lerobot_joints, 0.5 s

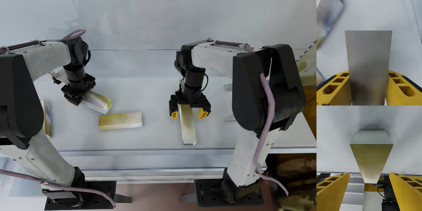R joints 18 113 79 -77 -9 17, 252 -121 56, -38 4 -92, 0 -100 -4, 83. L joints 1 106 74 -55 -13 -62, 342 282 60, 3 23 -97, 90 -43 -7, 47. Camera -28 -2 620, 50 -2 -87, -2 -100 1
{"right_j1.pos": 18.5, "right_j2.pos": 112.8, "right_j3.pos": 78.6, "right_j4.pos": -76.6, "right_j5.pos": -8.8, "right_j6.pos": 16.6, "right_grip.pos": 88, "left_j1.pos": 1.4, "left_j2.pos": 106.2, "left_j3.pos": 73.8, "left_j4.pos": -55.4, "left_j5.pos": -13.0, "left_j6.pos": -62.2, "left_grip.pos": 50}

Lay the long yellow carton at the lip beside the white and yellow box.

{"right_j1.pos": 17.3, "right_j2.pos": 104.0, "right_j3.pos": 78.7, "right_j4.pos": -78.0, "right_j5.pos": -7.7, "right_j6.pos": 15.6, "right_grip.pos": 100, "left_j1.pos": -10.1, "left_j2.pos": 96.9, "left_j3.pos": 77.0, "left_j4.pos": -61.5, "left_j5.pos": -11.8, "left_j6.pos": -58.4, "left_grip.pos": 45}
